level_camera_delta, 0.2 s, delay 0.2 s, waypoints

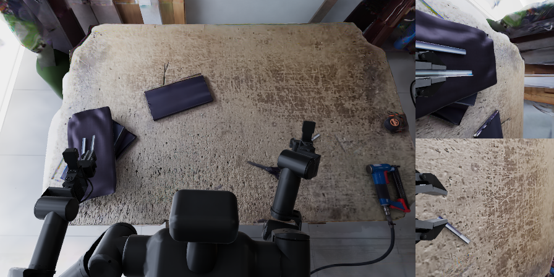R 414 1157 452, 20 78 59, 97 -11 -20, 40. L -496 1119 378, -6 57 82, 100 1 6, 13. Camera 1244, 0 93 37, 100 0 0

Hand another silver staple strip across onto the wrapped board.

R548516511502555512501 L493534500500496499487
